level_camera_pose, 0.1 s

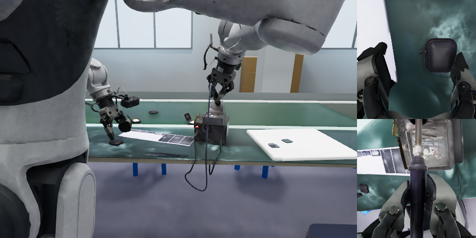R 129 169 817, -17 88 44, 82 37 -43, 19. L -223 320 842, 41 89 -19, -42 0 -91, 75. Camera 348, 0 29 96, 100 0 0
R532542454483588544582537457019 L444580461541589481458500409075

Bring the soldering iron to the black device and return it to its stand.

R534545460483588543583537458000 L443580456541589481458500409075
